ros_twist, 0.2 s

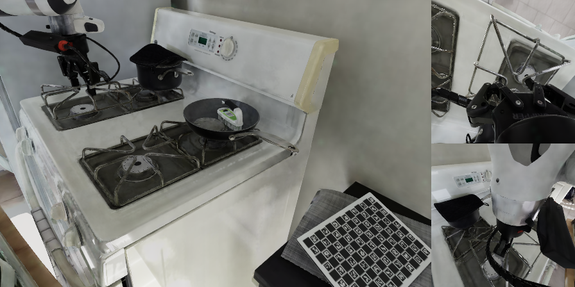R 417 336 88, 1 1 -100, -17 98 0, 66. Camera 62 -462 403, 66 53 -53, 64 -77 4

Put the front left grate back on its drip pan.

twist: {linear: {x: 0.023, y: 0.117, z: -0.014}, angular: {x: -0.01, y: 0.03, z: 0.19}}
gripper: {position: 0.050}
